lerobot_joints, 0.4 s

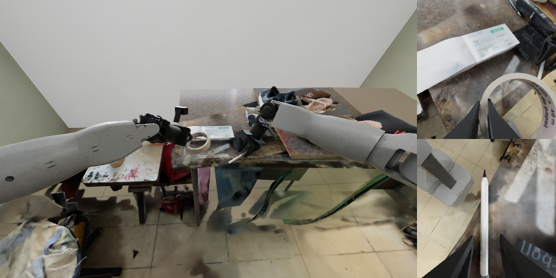R joints -76 -40 90 76 -22 4 78, 625 -114 14, -28 42 -87, 83 56 0, 35. L joints 75 60 -86 -112 108 33 -25, 620 125 110, 53 -46 -71, -48 -86 20, 11. Torso joints -87. Base. Head 0 45. Camera 157 59 562, 71 -2 -70, -1 -100 2
{"right_j1.pos": -76.4, "right_j2.pos": -40.0, "right_j3.pos": 90.5, "right_j4.pos": 75.7, "right_j5.pos": -21.6, "right_j6.pos": 3.8, "right_j7.pos": 78.5, "right_grip.pos": 39, "left_j1.pos": 74.7, "left_j2.pos": 59.9, "left_j3.pos": -86.0, "left_j4.pos": -111.5, "left_j5.pos": 108.0, "left_j6.pos": 32.8, "left_j7.pos": -25.1, "left_grip.pos": 12, "t1.pos": -87.1, "forward.pos": 0.0, "left.pos": 0.0, "turn_left.pos": 0.0, "pan.pos": 0.0, "tilt.pos": 44.7}

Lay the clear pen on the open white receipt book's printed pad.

{"right_j1.pos": -76.4, "right_j2.pos": -39.9, "right_j3.pos": 90.5, "right_j4.pos": 75.5, "right_j5.pos": -21.6, "right_j6.pos": 4.0, "right_j7.pos": 78.6, "right_grip.pos": 36, "left_j1.pos": 74.7, "left_j2.pos": 59.9, "left_j3.pos": -86.0, "left_j4.pos": -111.5, "left_j5.pos": 108.0, "left_j6.pos": 32.8, "left_j7.pos": -25.1, "left_grip.pos": 0, "t1.pos": -87.1, "forward.pos": 0.0, "left.pos": 0.0, "turn_left.pos": 0.0, "pan.pos": 0.0, "tilt.pos": 44.7}
